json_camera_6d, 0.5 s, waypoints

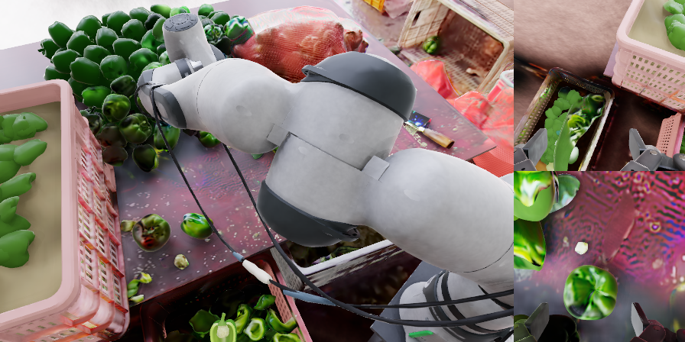R -142 -132 950, 2 46 89, -58 73 -36, 89. L -467 362 211, -35 22 91, 73 -55 41, 89. Camera 1138, 1 -57 -82
{"right": {"position": [-0.142, -0.132, 0.950], "rotation": [0.811, 0.511, -0.284, -0.584, 0.727, -0.362], "gripper": 0.089}, "left": {"position": [-0.467, 0.362, 0.211], "rotation": [-0.589, -0.808, -0.031, 0.729, -0.547, 0.411], "gripper": 0.089}}

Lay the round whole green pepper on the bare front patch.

{"right": {"position": [-0.141, -0.108, 1.008], "rotation": [0.807, 0.521, -0.278, -0.590, 0.730, -0.346], "gripper": 0.089}, "left": {"position": [-0.467, 0.362, 0.211], "rotation": [-0.589, -0.808, -0.031, 0.729, -0.547, 0.411], "gripper": 0.089}}
